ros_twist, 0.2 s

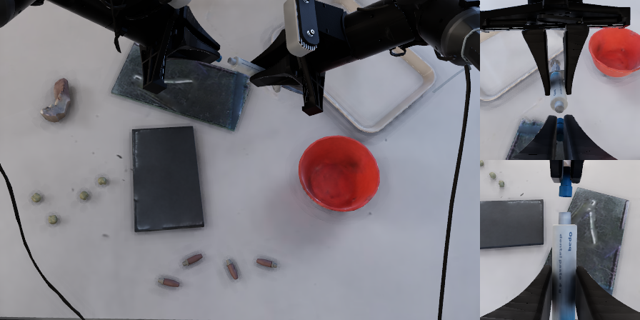R 398 -50 116, -2 78 -62, 100 4 3, 16. L 394 22 162, 2 -78 -63, -100 1 -4, 5. Camera 4 8 704, 41 -5 -91, 2 -100 6

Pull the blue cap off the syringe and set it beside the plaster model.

right_twist: {linear: {x: 0.014, y: -0.026, z: -0.002}, angular: {x: -0.01, y: -0.02, z: -0.05}}
right_gripper: {position: 0.000}
left_twist: {linear: {x: 0.009, y: 0.146, z: -0.092}, angular: {x: 0.50, y: 0.07, z: 0.09}}
left_gripper: {position: 0.000}
